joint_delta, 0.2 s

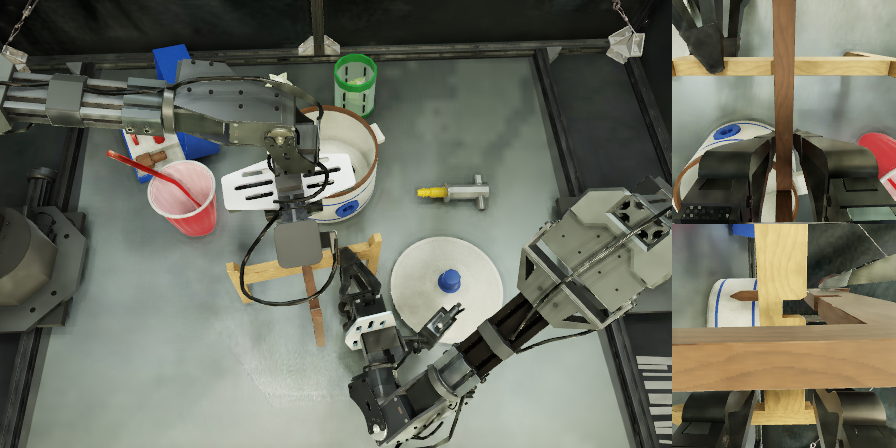R joints 33 46 0 -74 106 -129, -40 -34 105, 98 18 0, 0 -2 100, 34. L joints -1 17 -7 1 81 81, 10 32 150, 0 0 -100, -18 98 0, 12. Camera -317 -14 778, 44 -1 -90, -3 -100 0

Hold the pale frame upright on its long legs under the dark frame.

R504497501501498504466 L501505502500495501488
